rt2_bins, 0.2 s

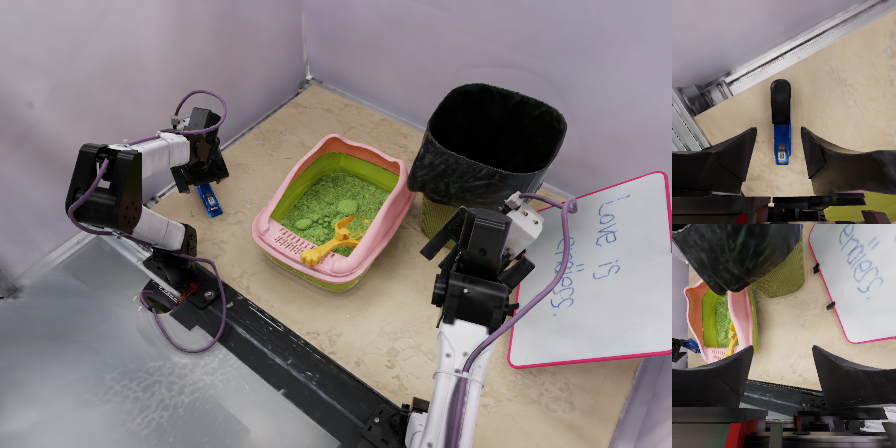R 231 -219 253, 78 19 -59, 0 -95 -32, 89. L 198 446 57, 26 57 -78, 90 -44 -2, 70. Camera -272 -337 938, 50 39 -78, 61 -79 0

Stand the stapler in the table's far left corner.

0 128 128 128 128 128 128 0 128 128 123 128 128 128 55
